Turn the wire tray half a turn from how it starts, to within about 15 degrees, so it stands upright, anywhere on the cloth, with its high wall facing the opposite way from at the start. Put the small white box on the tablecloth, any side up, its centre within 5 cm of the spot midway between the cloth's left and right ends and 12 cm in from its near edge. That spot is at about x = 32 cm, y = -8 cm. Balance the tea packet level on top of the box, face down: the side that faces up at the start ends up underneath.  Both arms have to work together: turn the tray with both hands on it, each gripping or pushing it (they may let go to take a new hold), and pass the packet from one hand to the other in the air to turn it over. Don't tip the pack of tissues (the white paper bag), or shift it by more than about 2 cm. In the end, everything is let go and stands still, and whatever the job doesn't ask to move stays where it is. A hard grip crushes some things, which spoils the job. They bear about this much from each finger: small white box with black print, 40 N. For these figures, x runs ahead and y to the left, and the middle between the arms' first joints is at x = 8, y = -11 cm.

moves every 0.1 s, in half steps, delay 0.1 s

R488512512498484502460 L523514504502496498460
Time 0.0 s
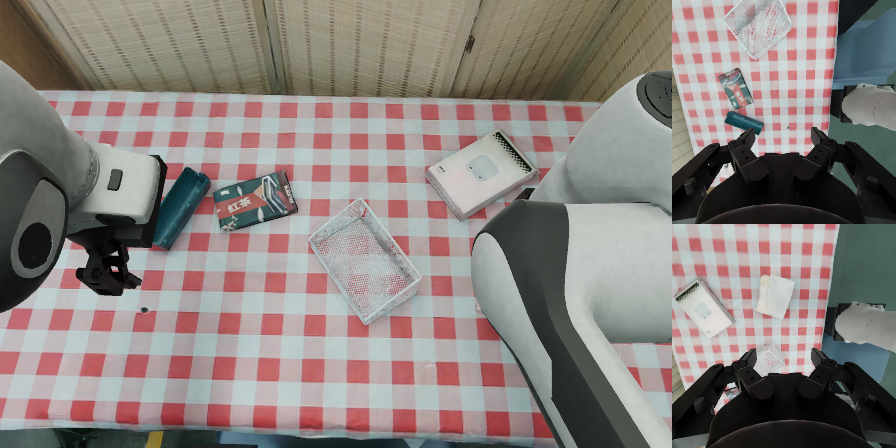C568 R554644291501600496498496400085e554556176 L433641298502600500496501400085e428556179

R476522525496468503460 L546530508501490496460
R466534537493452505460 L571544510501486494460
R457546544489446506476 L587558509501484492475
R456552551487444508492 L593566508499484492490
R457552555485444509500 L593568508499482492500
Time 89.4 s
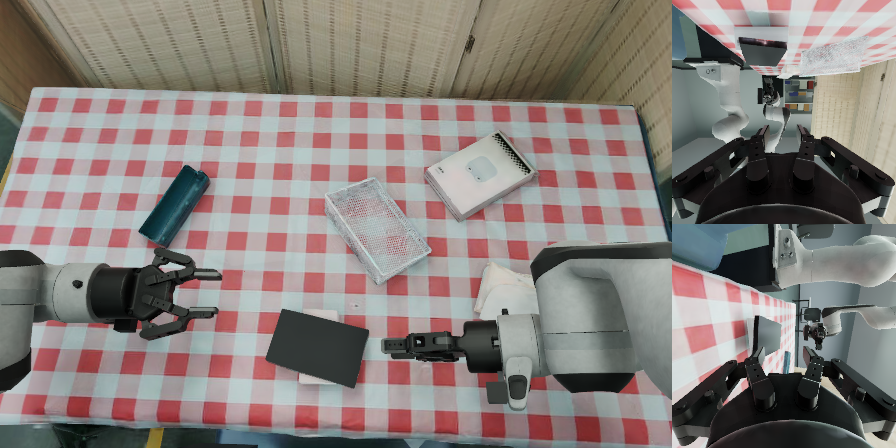C568 R516685272405531501469405502061e560552234 L451666290600500499501501600043e409557245

R499500504
R499498504
hold
hold
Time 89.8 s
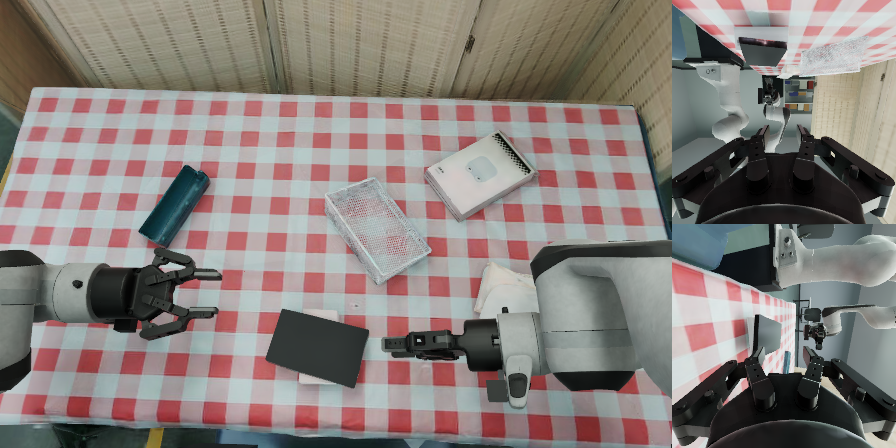C568 R516685273405531501469405501061e560552235 L451666290600500499501501600043e409557245

done
